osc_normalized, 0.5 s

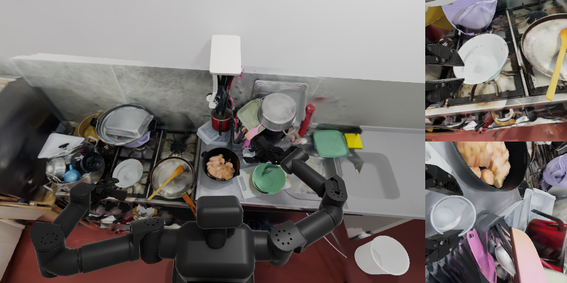R 569 -177 74, 39 61 -69, 84 -54 0, 64. L 337 548 90, 52 1 -85, -84 19 -51, 24. Camera -154 10 1321, 54 2 -84, 4 -100 1

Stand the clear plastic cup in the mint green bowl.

[-0.019, -0.015, 0.124, 0.000, 0.000, 0.000, -0.12, 0.000, 0.000, 0.000, 0.000, 0.000, 0.000, 0.54]
